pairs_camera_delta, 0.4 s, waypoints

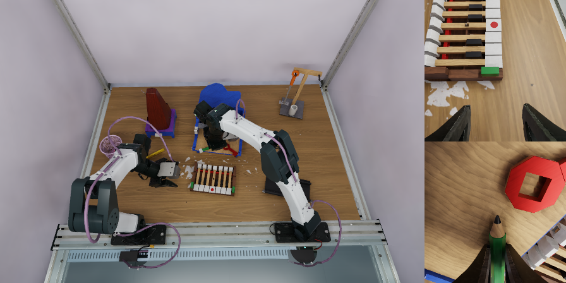R 3 19 1017, -10 44 89, 36 85 -38, 11. L -142 148 930, 70 43 56, -12 86 -50, 43. Camera 968, -1 -50 -87

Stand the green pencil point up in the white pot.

R: position x=+3 y=+3 z=-45 rotation rx=+1.1 ry=+0.9 rz=-0.8 grip=-11 | L: rotation rx=+0.1 ry=+0.0 rz=+0.0 grip=+1
